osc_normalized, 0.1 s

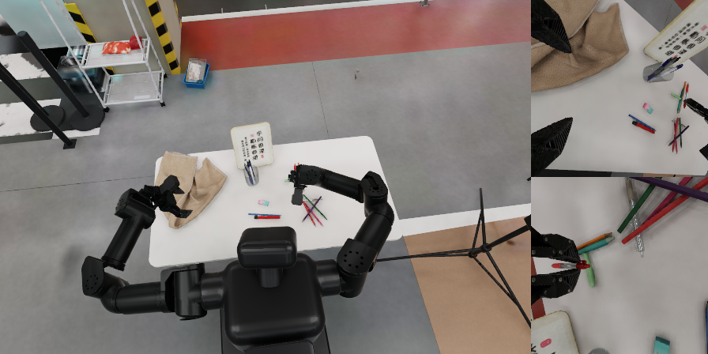R 570 -182 56, 44 0 -90, 21 97 11, 9. L 445 312 169, 22 -53 -82, -93 -38 0, 95. Camera -156 10 1437, 48 -3 -88, -11 -99 -2

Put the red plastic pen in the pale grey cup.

[0.003, 0.040, 0.085, 0.107, 0.050, -0.116, 1.00, 0.000, 0.000, 0.000, 0.000, 0.000, 0.000, -1.00]
